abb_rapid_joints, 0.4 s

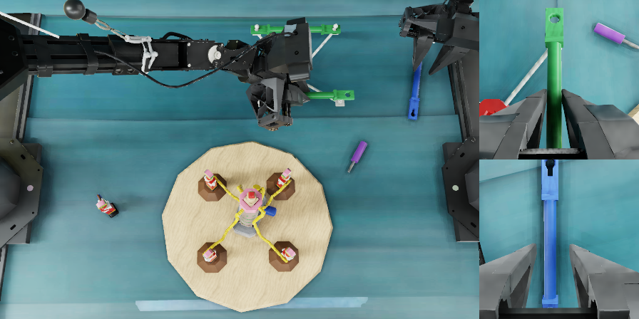R joints -73 10 31 14 71 -158, 236 -350 50, -41 10 -91, 22 98 1, 27. L joints 20 25 5 -53 18 64, 152 -107 112, 1 -77 -64, -100 0 -2, 11. Camera -160 12 775, 28 -1 -96, 0 -100 1
T_ROB_R: MoveAbsJ [-73.2,9.5,31.3,14.1,71.4,-158.1], vmax, fine, tool0;
T_ROB_R: g_MoveTo 27.3;
T_ROB_L: MoveAbsJ [19.7,24.9,5.0,-52.6,17.9,64.3], vmax, fine, tool0;
T_ROB_L: g_MoveTo 11.0;

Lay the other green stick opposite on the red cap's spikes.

T_ROB_R: g_MoveTo 27.9;
T_ROB_L: MoveAbsJ [19.9,24.5,5.9,-53.9,18.0,65.0], vmax, fine, tool0;
T_ROB_L: g_MoveTo 0.4;
